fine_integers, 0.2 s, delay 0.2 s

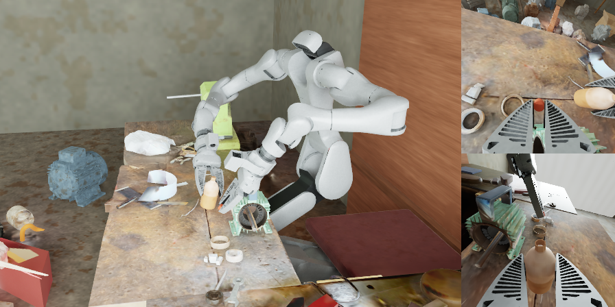R 427 121 100, 17 83 -54, 97 -6 22, 60. L 437 280 117, 44 -37 -82, -26 -92 28, 20. Camera 923 1685 844, -32 -88 -34, -94 34 0
42688,12060,9969,-16393,-17308,-11114,6049,43718,28018,11719,26935,-2558,7082,1997

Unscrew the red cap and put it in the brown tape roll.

38789,12023,8172,-16034,-15794,-9804,2004,45425,31535,7469,27635,-6581,6569,1394
